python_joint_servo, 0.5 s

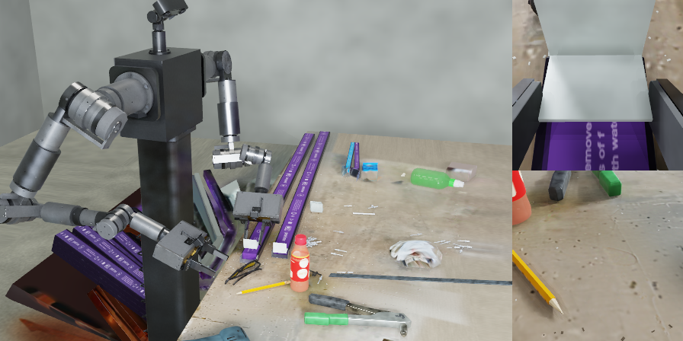R joints 61 -73 -77 -119 28 24 -6, 374 -413 107, 93 1 -36, 0 -100 -2, 80. L joints -100 -104 151 -93 -18 64 21, 374 -140 49, 10 -74 -67, -99 -13 -1, 41. Camera 949 -1677 882, -32 88 -34, 94 34 0
right.servo_j([1.068, -1.280, -1.347, -2.078, 0.493, 0.417, -0.113])
right.gripper.move(0.080)
left.servo_j([-1.747, -1.808, 2.642, -1.623, -0.322, 1.118, 0.363])
left.gripper.move(0.041)

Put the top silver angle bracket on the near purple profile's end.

right.servo_j([1.074, -1.286, -1.349, -2.078, 0.488, 0.421, -0.115])
left.servo_j([-1.747, -1.804, 2.642, -1.615, -0.324, 1.110, 0.370])
left.gripper.move(0.034)
